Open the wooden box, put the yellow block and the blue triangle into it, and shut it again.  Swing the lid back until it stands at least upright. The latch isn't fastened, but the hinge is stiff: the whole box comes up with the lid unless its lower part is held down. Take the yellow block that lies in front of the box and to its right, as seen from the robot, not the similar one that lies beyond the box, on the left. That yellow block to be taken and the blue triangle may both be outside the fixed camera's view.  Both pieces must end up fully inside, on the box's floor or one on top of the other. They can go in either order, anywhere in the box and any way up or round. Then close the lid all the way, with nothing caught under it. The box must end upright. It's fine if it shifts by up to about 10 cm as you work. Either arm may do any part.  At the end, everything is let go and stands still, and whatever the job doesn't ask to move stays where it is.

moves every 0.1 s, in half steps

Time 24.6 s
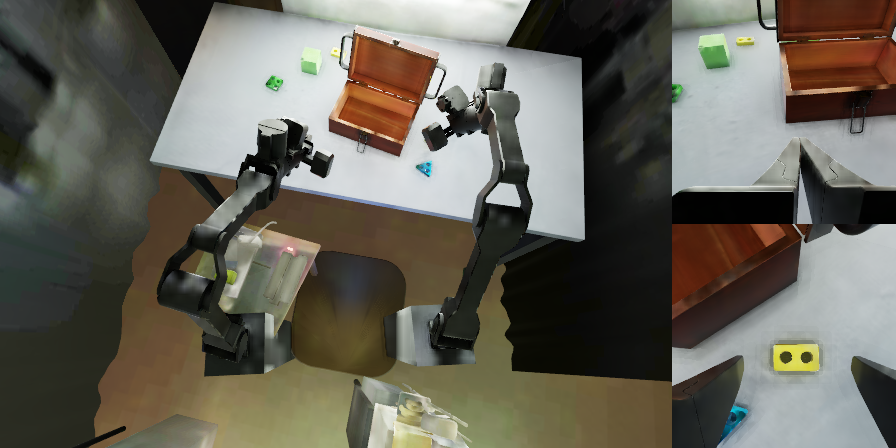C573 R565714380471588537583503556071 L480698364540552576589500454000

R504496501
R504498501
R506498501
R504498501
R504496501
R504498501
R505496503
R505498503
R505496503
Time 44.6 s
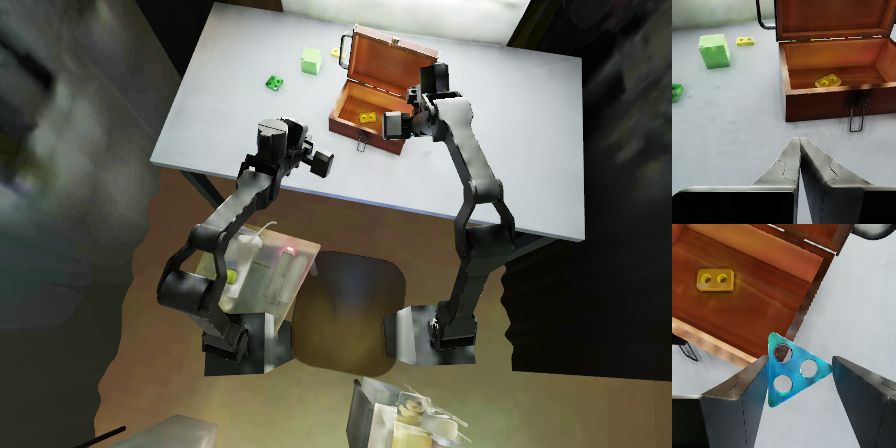C573 R546703373495589545600502508037 L480698364540552576589500454000

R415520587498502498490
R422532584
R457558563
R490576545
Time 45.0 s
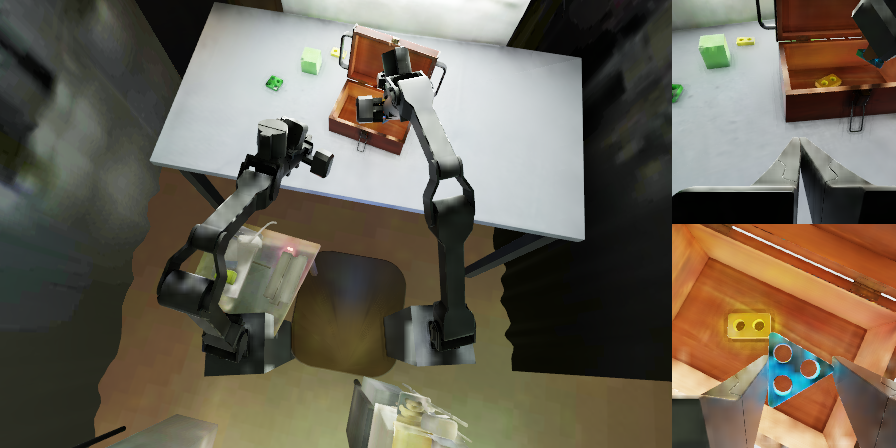C573 R531712389496590544600501507037 L480698364540552576589500454000

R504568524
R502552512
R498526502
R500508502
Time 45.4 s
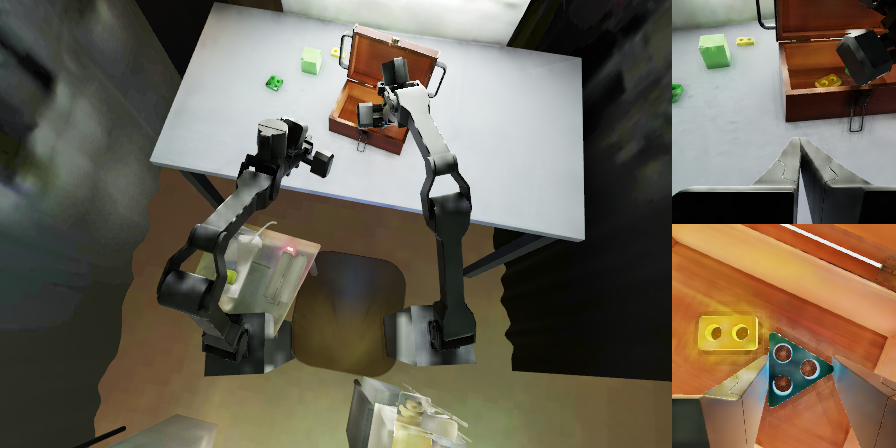C573 R532721392497590544600501507037 L480698364540552576589500454000

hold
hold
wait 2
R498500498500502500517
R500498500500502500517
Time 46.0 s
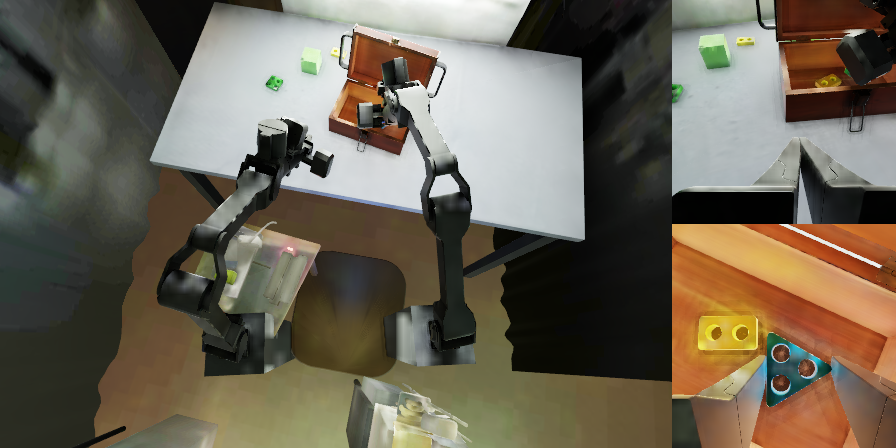C573 R532721392497590544600501507049 L480698364540552576589500454000

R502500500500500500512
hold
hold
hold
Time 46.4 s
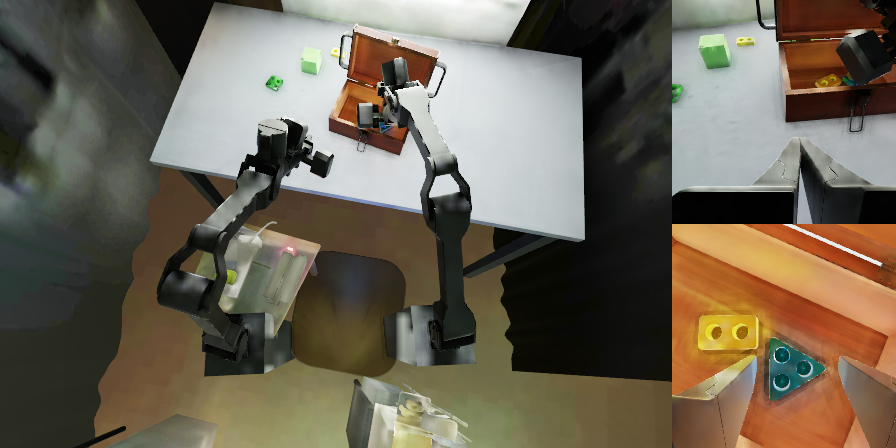C573 R532721392497590544600501506054 L480698364540552576589500454000

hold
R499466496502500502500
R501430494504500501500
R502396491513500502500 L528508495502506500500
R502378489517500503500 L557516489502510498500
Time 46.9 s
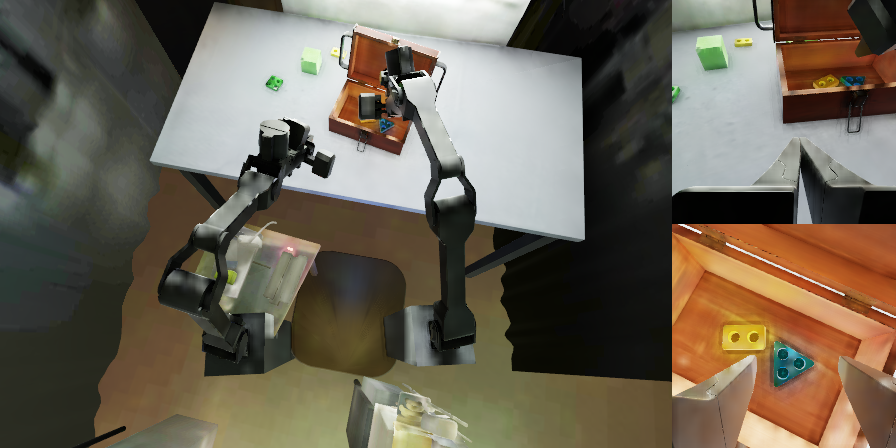C573 R532710391496588547600501506054 L481698364540551576588500453000

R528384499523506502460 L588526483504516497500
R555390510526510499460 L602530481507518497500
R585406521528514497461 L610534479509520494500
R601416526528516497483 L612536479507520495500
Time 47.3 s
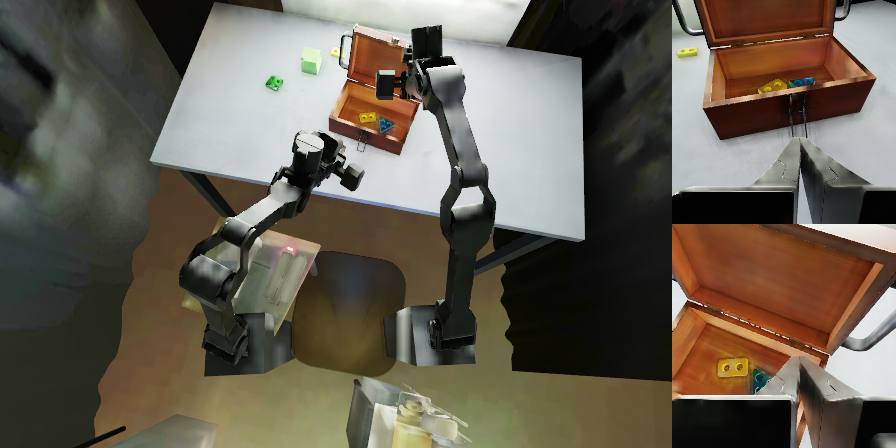C573 R544686394500577564600500500000 L504705359552546572581500441000

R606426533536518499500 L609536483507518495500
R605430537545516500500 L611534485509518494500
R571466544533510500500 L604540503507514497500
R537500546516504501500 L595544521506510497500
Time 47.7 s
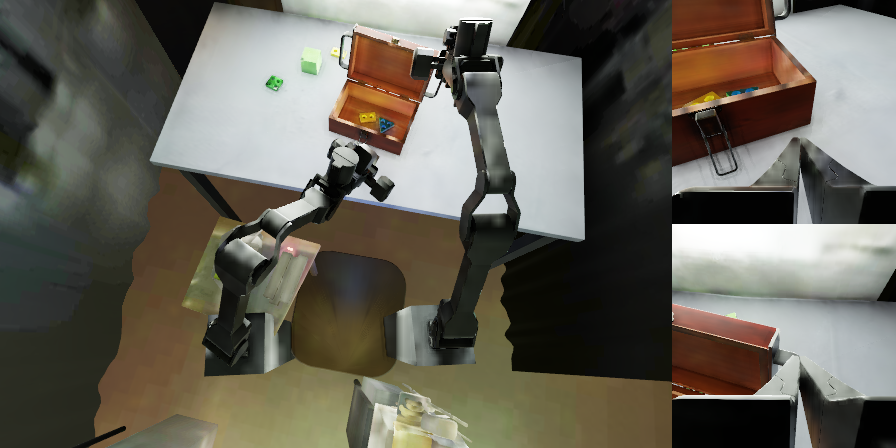C573 R562675402507559580600501490000 L526713358562541567573501432000

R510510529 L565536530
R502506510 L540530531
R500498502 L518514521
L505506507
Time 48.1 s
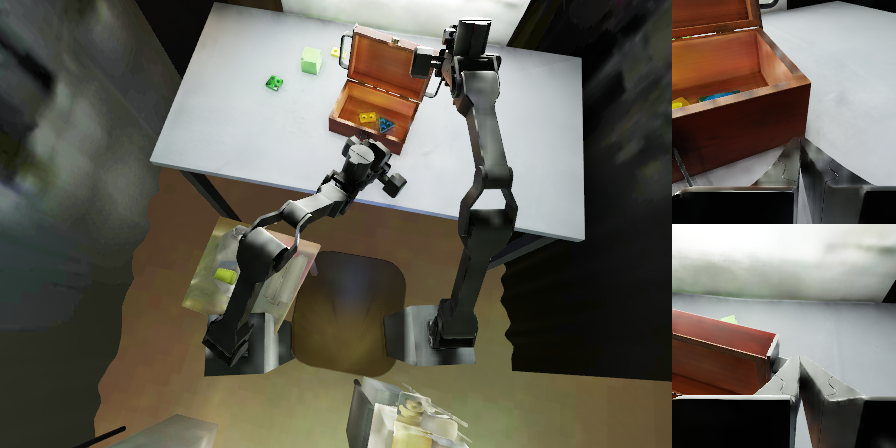C573 R562677404507559581600502491000 L533719363562540567573501431000

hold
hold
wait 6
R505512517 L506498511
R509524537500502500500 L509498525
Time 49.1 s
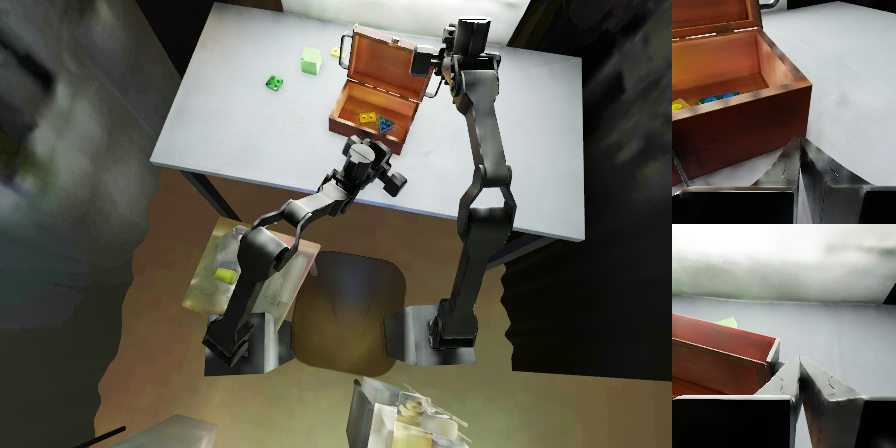C573 R563678407507558581600502490000 L533719364562540567573501431000

R509534547504502499500 L512498530
R509534547508502499500 L511502526
R503534518502502500500 L507500515
R500534490494502499500 L501500506
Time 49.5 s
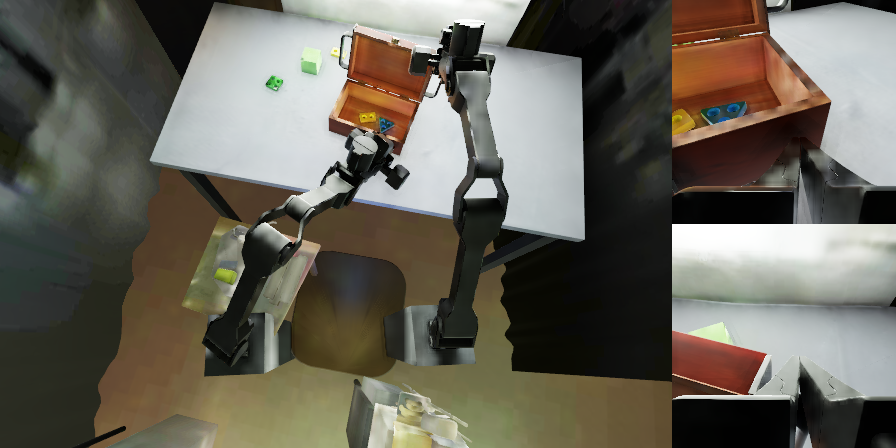C573 R564685413508557582599501489000 L535719368562540567573501432000

R496524476492500500500
R494516479492500501500
R485512466486500503500
R479506451480498502500
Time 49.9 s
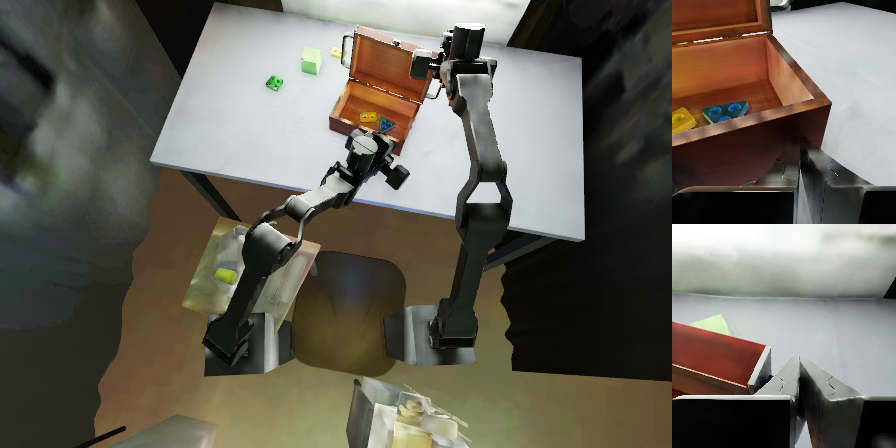C573 R564684408509560580599501488000 L535719368562540567573501432000

R473506442480498502500
R472508440480498502500
R474518440480500502500
R474522440480500502500
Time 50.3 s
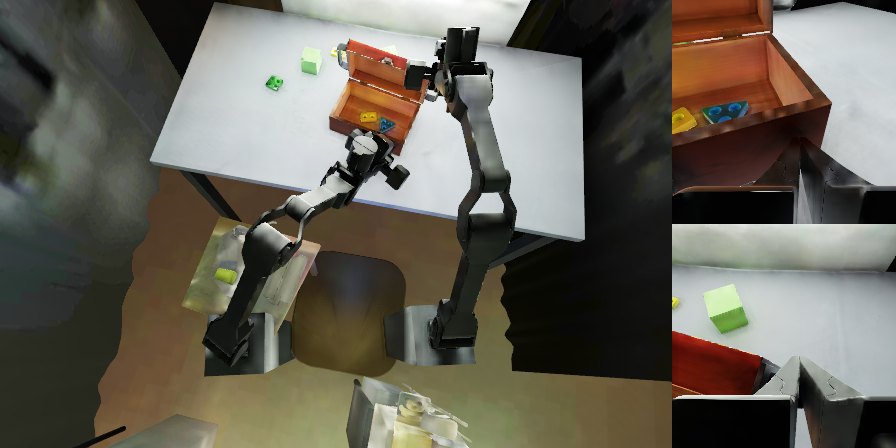C573 R559682397508567574599501488000 L535719368562540567573501432000

R475528444480498502500
R478538447480498502500
R481538455482500501500 L472496491
R485538462484500501500 L444494482
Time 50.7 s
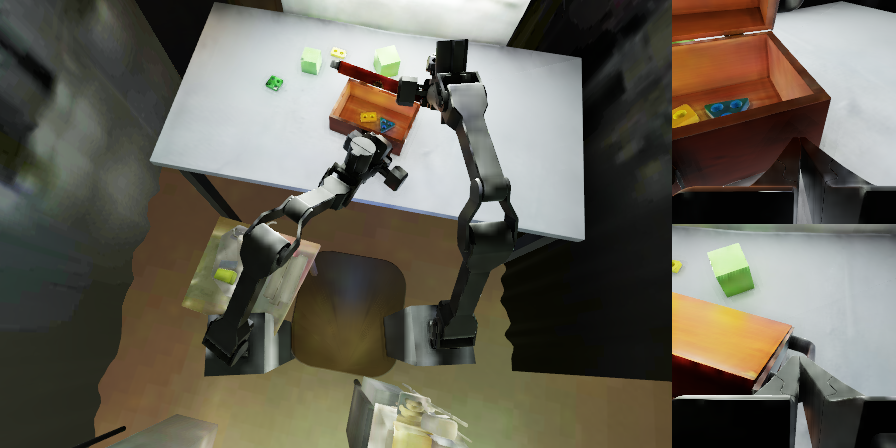C573 R555687387506575565599501489000 L534719367562541567573501431000

R488538468490500500500 L410488474500498502540
R488536470 L395478473498496502540
R489540474502500500500 L388470480494490503540
R489542476506500499500 L390460490493484505540
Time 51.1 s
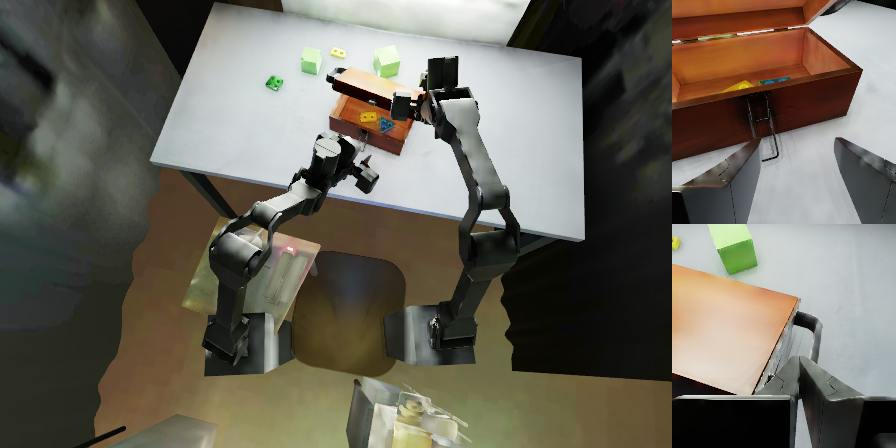C573 R552692381506577563599501489000 L514714363560542568575501434048

R490546478508500499500 L390452498491480506539
R492546479508502499500 L391452502491478506526
R493542483508500500500 L395450504491478506505
R493538485510500500500 L397452503491478506500
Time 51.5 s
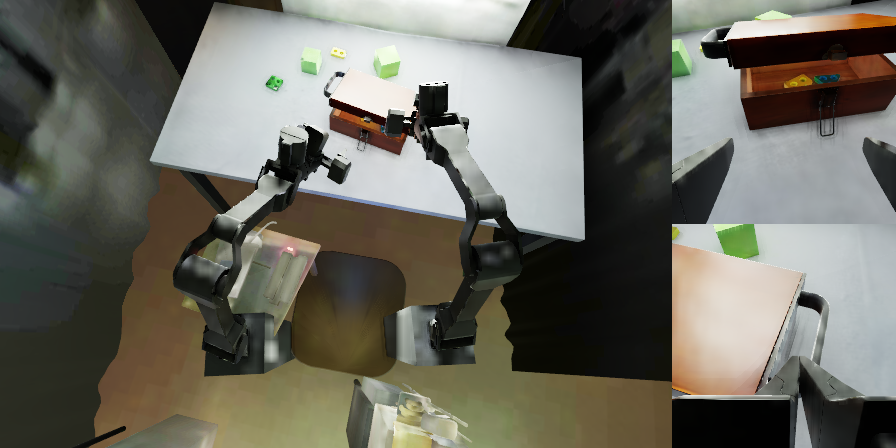C573 R550701377506572569599501489000 L490703364546549574585500447086

R494538489510500498500 L419462503493482505500
R494538491510500498500 L441472501496486503500
R499534492508500499500 L472484501498494500500
R497528493508500499500 L492496500
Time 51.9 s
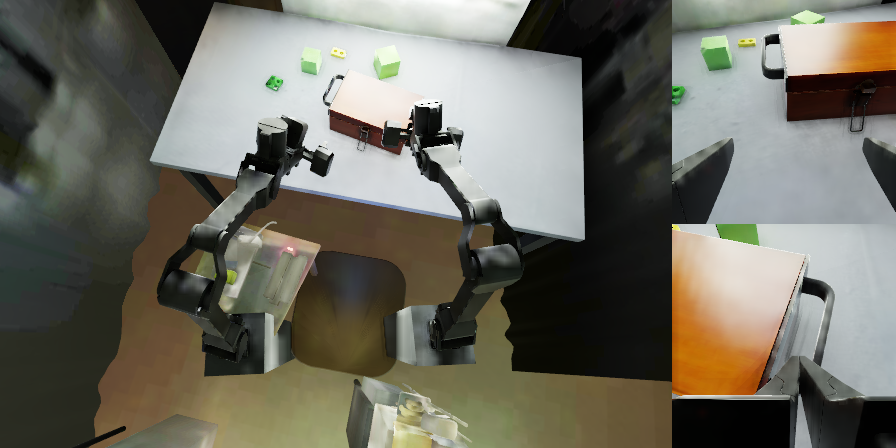C573 R549707375507567574599501489000 L480698364539552576589500454086

R499522496506502499500
R499526496504500499500
R499524496
R499520494
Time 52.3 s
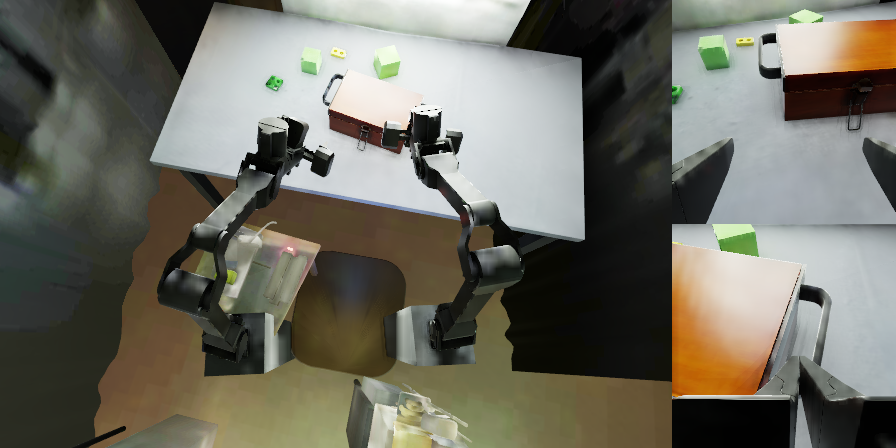C573 R549707376508561578599502489000 L480698364540552576589500453086

R499518494
R500520492
R499520492
R499518494
R499520492
R499518494
R499520492
R500520492
R500520492
R501520494
R499518494
R500490490
R499464486
R497442474496500499540
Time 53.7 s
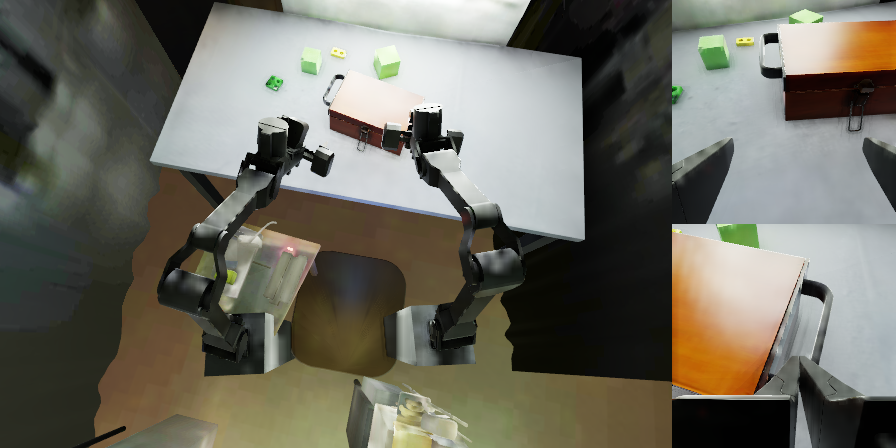C573 R549705373508566575599500489004 L480698364540552576589500453086

R494420471500500500540
R495414454500500500540
R495414442500500500540
R495434450500500500538
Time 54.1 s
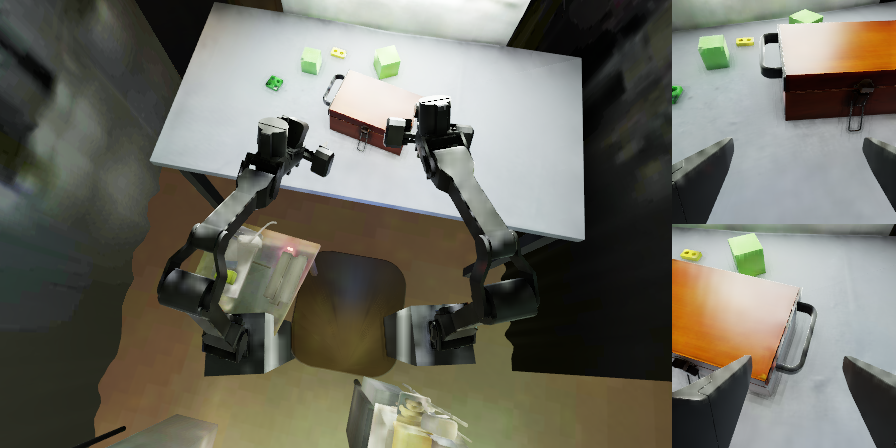C573 R548688365507565575599500490071 L480698364540552576589500453086

R497450464500500500525
R497478482
R501492494
hold
